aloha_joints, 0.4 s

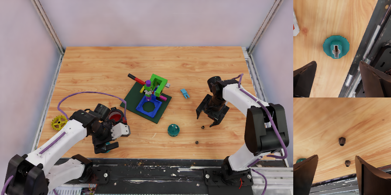R joints 10 93 59 -54 -1 47, 245 -234 59, 3 2 -100, -60 -80 -3, 65. L joints -27 59 37 -59 12 49, 127 228 69, 3 -26 -97, -97 -23 3, 73. Camera -172 22 954, 52 2 -86, 1 -100 -2
[-0.463, 1.037, 0.640, -1.029, 0.215, 0.861, 0.83, 0.172, 1.617, 1.029, -0.947, -0.009, 0.813, 0.73]

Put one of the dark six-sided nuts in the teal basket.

[-0.465, 1.023, 0.609, -0.985, 0.200, 0.843, 0.84, 0.175, 1.625, 1.030, -0.968, 0.005, 0.817, 0.74]
